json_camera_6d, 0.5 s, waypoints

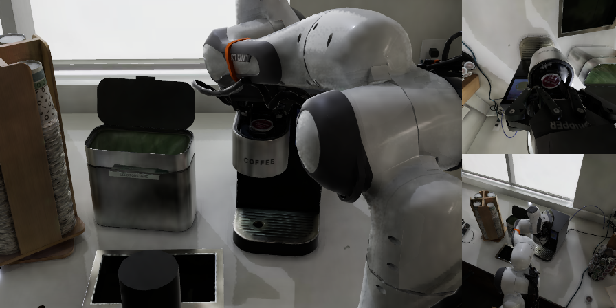R 66 -71 1283, 5 66 75, -99 -7 13, 50. Camera 902, 0 -86 -51
{"arm": {"position": [0.066, -0.071, 1.283], "rotation": [-0.139, 0.750, -0.646, -0.989, -0.070, 0.132], "gripper": 0.050}}

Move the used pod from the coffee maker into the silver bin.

{"arm": {"position": [0.066, -0.102, 1.261], "rotation": [-0.141, 0.745, -0.652, -0.989, -0.072, 0.132], "gripper": 0.040}}
